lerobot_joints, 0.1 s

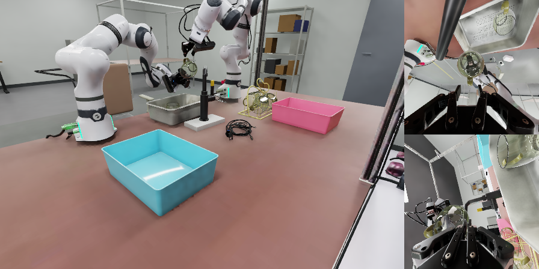R joints 107 56 12 -80 -78 51 -114, 13 54 236, 97 -16 21, 24 23 -94, 8. L joints -12 18 -62 -103 -25 84 -62, 35 35 370, -72 21 -66, -21 -97 -9, 46. Camera 990 -823 429, -64 65 -40, 71 70 1
{"right_j1.pos": 106.7, "right_j2.pos": 56.5, "right_j3.pos": 12.1, "right_j4.pos": -80.3, "right_j5.pos": -78.2, "right_j6.pos": 51.1, "right_j7.pos": -113.7, "right_grip.pos": 9, "left_j1.pos": -12.0, "left_j2.pos": 17.8, "left_j3.pos": -62.0, "left_j4.pos": -103.3, "left_j5.pos": -25.0, "left_j6.pos": 84.3, "left_j7.pos": -62.3, "left_grip.pos": 53}

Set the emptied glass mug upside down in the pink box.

{"right_j1.pos": 106.7, "right_j2.pos": 56.5, "right_j3.pos": 12.1, "right_j4.pos": -80.4, "right_j5.pos": -78.2, "right_j6.pos": 51.1, "right_j7.pos": -113.7, "right_grip.pos": 0, "left_j1.pos": -10.3, "left_j2.pos": 15.2, "left_j3.pos": -63.6, "left_j4.pos": -109.9, "left_j5.pos": -28.6, "left_j6.pos": 88.6, "left_j7.pos": -58.2, "left_grip.pos": 53}
